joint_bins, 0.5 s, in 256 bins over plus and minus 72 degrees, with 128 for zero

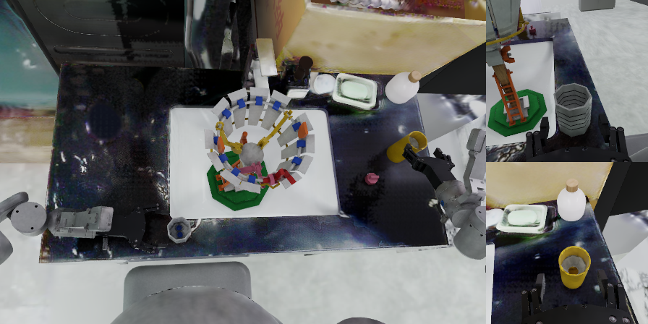R joints 38 115 -74 -111 102 -2 -4, 399 -543 139, 81 -13 -57, -14 -99 1, 68. L joints -28 66 70 -103 -43 -22 -47, 250 65 44, -5 -96 -26, -100 6 -1, 66. Camera 138 10 881, 30 -15 -94, -5 -99 15

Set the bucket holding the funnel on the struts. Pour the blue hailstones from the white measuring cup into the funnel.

120 118 144 166 101 148 185 246 128 128 128 128 128 128 128 242
